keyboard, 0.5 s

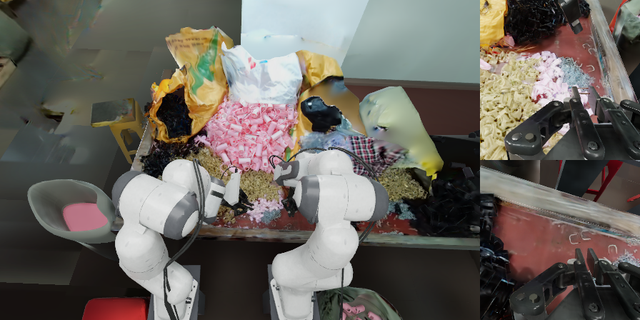R 270 1176 442, -9 87 -48, -97 -20 -17, 12. L 74 1140 463, 79 61 -5, -7 1 -100, 18. Camera 1241, 2 84 54, 100 -2 0

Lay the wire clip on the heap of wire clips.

R> a5 f15 q6 l7 L> a139 f6 w5 i1 j7 x18
